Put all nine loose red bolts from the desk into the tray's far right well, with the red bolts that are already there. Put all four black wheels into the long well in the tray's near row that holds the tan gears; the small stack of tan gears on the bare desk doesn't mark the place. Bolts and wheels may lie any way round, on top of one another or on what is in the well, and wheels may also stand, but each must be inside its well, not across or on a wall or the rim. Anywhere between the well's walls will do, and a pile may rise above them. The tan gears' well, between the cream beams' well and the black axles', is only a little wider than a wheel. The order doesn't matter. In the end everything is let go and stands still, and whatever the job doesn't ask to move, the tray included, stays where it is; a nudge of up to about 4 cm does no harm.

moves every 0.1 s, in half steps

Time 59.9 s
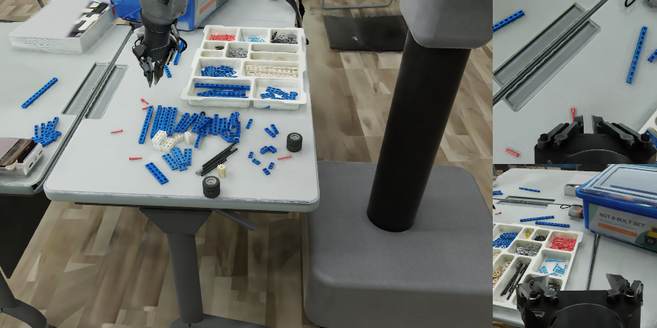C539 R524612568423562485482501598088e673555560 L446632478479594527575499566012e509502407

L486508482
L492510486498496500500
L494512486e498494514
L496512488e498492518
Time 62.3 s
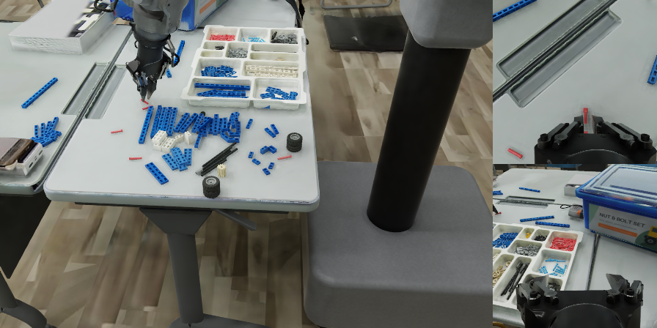C539 R524612568423562485482501598088e673555560 L442640476478595524571499570012e507505412

L498506502
L496504500
L498506502
L500508500
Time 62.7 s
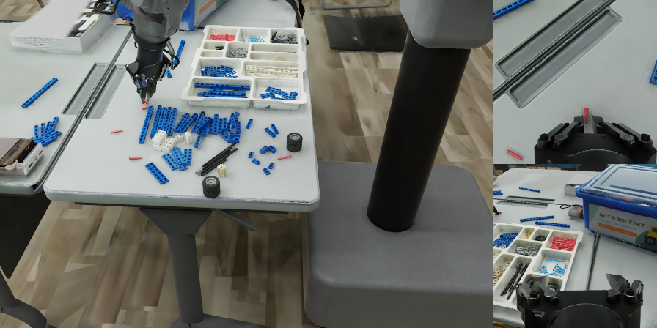C539 R524612568423562485482501598088e673555560 L441641477478595524571499570012e507506414

L500506500
L500508500
L500500500
L500500500
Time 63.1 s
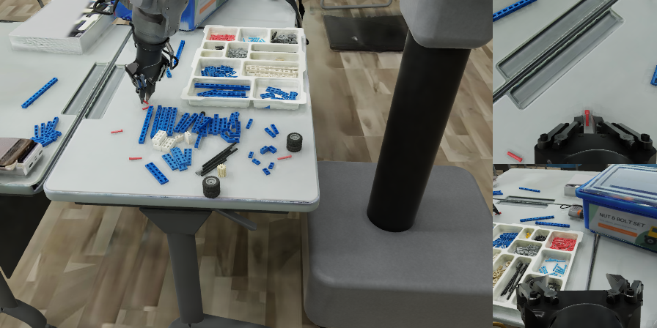C539 R524612568423562485482501598088e673555560 L441641477477594524571499570012e507506414

hold
hold
L500502500500500500488
L500504500500500500488
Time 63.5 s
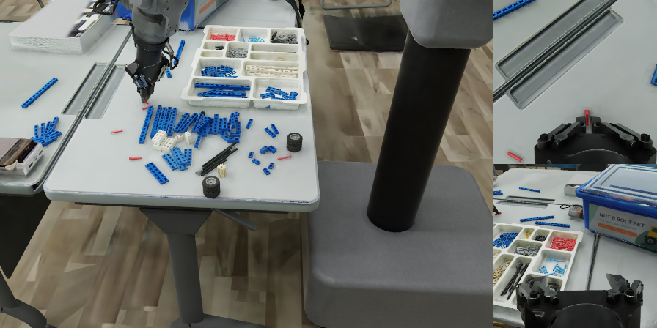C539 R524612568423562485482501598088e673555560 L441642477478594524571499570005e507506414

L500504500500500500494
hold
L502492500
L502480500
L502458502
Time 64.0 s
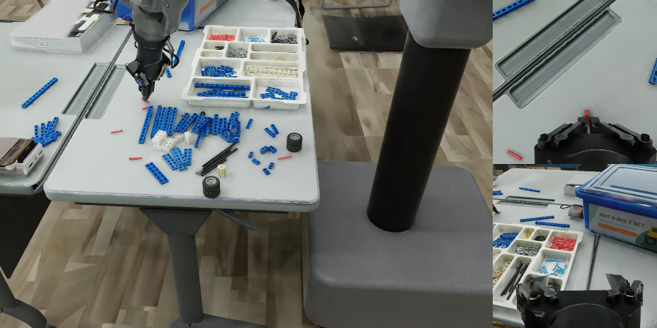C539 R524612568423562485482501598088e673555560 L441640476478595524571499570003e507505414

L498442504
L502444514
L506454520
L506476516
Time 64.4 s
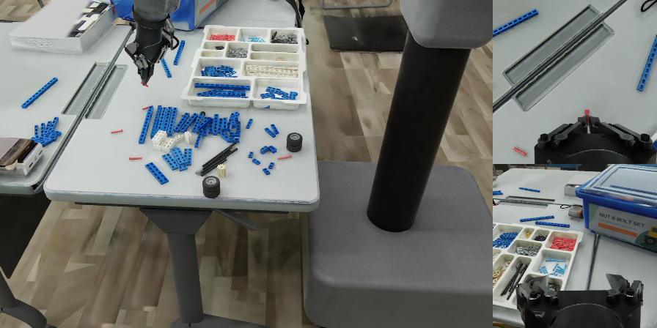C539 R524612568423562485482501598088e673555560 L442631478478595524571499570003e509499412

L502490508
L502496502
L502496502
L500496502
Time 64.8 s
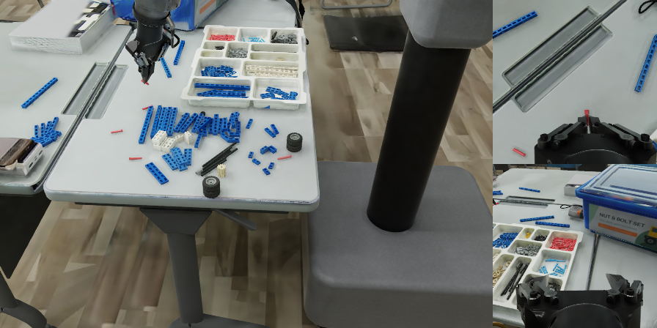C539 R524612568423562485482501598088e673555560 L442631479478595524571499570003e509498413

L498496502
L498496502
L498496502
L498496502
L500496502
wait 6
L506492514502504502498
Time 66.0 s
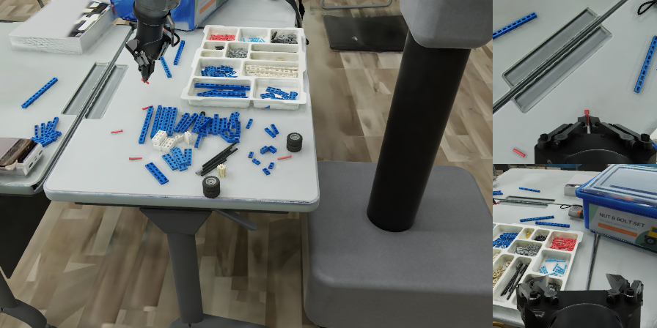C539 R524612568423562485482501598088e673555560 L443630480478594524571499570003e509498413

L516486528504506502498
L526486544504510502498
L532490554504512502498
L536492560504514502498
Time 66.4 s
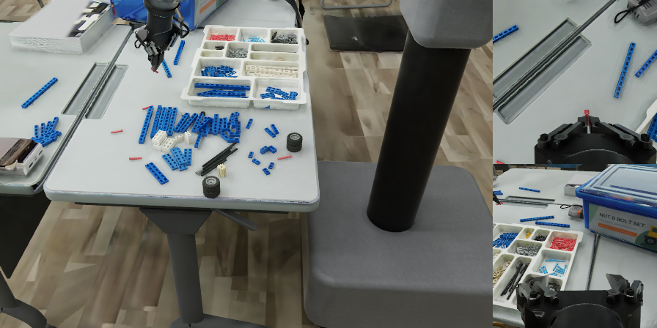C539 R524612568423562485482501598088e673555560 L447628487478593528575498566003e509496414

L536494560504514504498
L534496560506514504498
L538498562506514502498
L538500560504514502498
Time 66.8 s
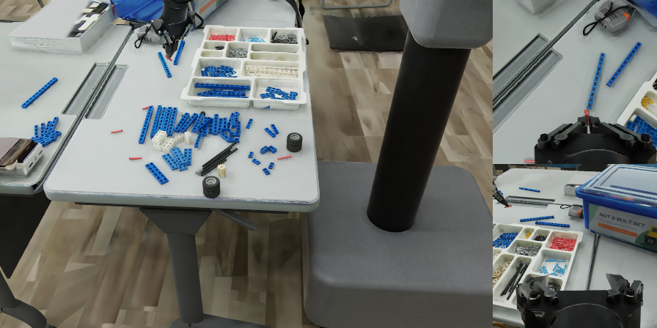C539 R524612568423562485482501598088e673555560 L454626500478592534582498558003e509496417

L540502562504514502498e494522504
L540504560506514502498e492528500
L540506560506512500498
L538506558506512502498
